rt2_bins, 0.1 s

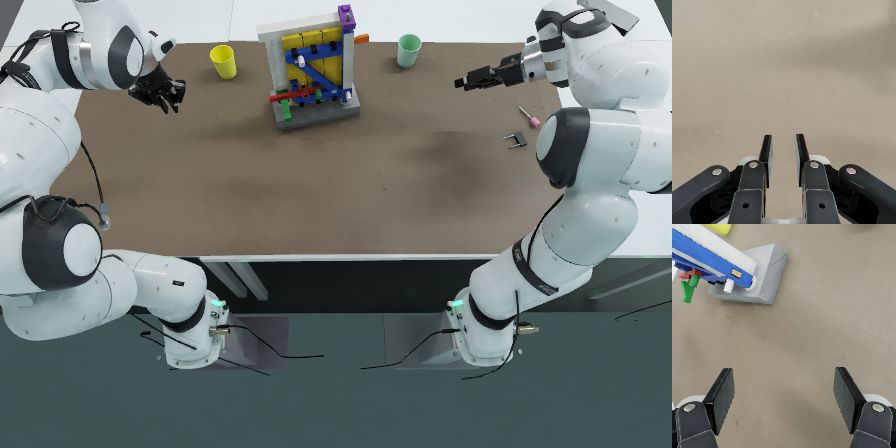R 566 -353 182, 18 78 -60, 44 -61 -66, 73. L 451 424 235, 10 1 -100, 8 -100 0, 22. Camera -226 3 1034, 40 0 -92, -1 -100 0

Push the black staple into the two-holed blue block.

0 126 118 124 123 119 139 43 128 128 128 128 128 128 191
